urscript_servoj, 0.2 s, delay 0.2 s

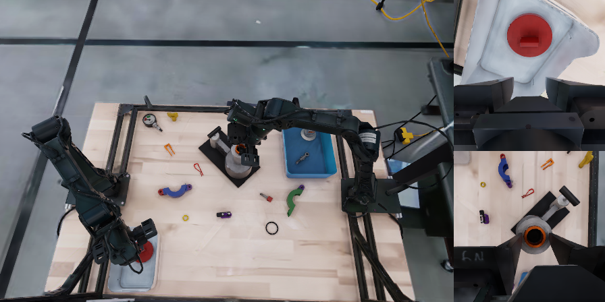R joints -14 113 106 -64 -5 -16, 111 -20 180, 1 33 -94, 100 1 1, 44. L joints -52 73 47 -46 3 6, -220 308 109, -29 -15 -94, 49 -87 -1, 38. Camera -297 23 1031, 42 1 -91, 3 -100 1
servoj([-0.2509, 1.9768, 1.8542, -1.1165, -0.0843, -0.2754]) # right
rq_move(114) # right
servoj([-0.9064, 1.2665, 0.8255, -0.7974, 0.0482, 0.1130]) # left
rq_move(133) # left

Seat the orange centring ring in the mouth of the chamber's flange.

servoj([-0.2525, 1.9772, 1.9044, -1.1671, -0.0880, -0.2807]) # right
rq_move(94) # right
rq_move(134) # left
